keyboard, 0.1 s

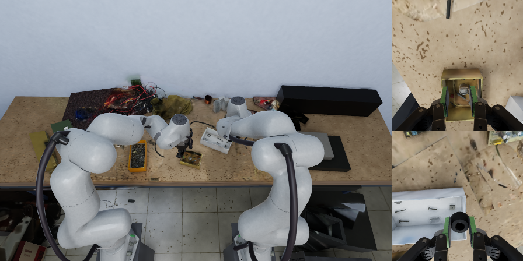R 221 1170 696, 4 100 -1, 91 -4 -42, 31. L -63 1179 597, 0 100 1, 26 -1 97, 36. Camera 1262, 1 84 54, 100 -1 0

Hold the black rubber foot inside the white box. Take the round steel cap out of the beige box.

R> d12 f1 s9 x31 L> d4 f2 s1 x1
